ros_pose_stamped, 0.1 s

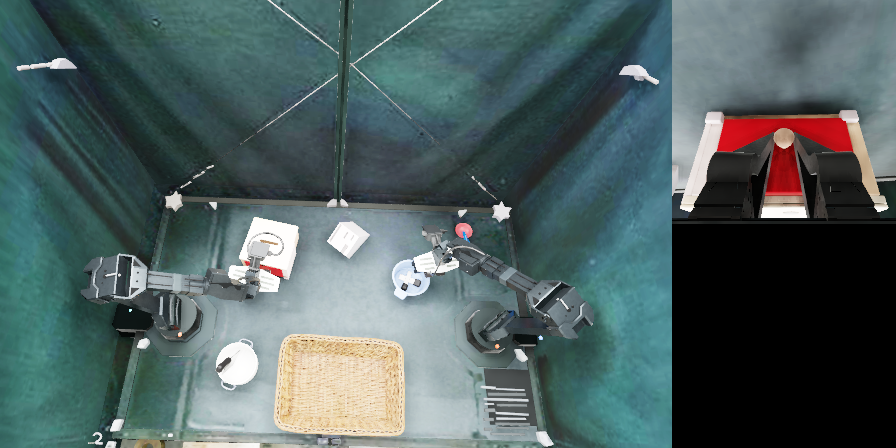R 165 -285 44, -3 17 -99, -23 96 17, 6. L 144 226 45, 53 -11 -84, 21 98 0, 16. Camera -281 14 1317, 43 -1 -90, 4 -100 2
right_pose: {position: {x: 0.1652, y: -0.2848, z: 0.0445}, orientation: {x: 0.117, y: -0.990, z: -0.084, w: 0.004}}
right_gripper: {position: 0.0056}
left_pose: {position: {x: 0.1438, y: 0.2256, z: 0.0453}, orientation: {x: 0.101, y: 0.954, z: -0.031, w: 0.280}}
left_gripper: {position: 0.0158}

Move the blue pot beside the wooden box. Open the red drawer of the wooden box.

right_pose: {position: {x: 0.1633, y: -0.2857, z: 0.0434}, orientation: {x: 0.115, y: -0.990, z: -0.081, w: 0.007}}
right_gripper: {position: 0.0000}
left_gripper: {position: 0.0000}
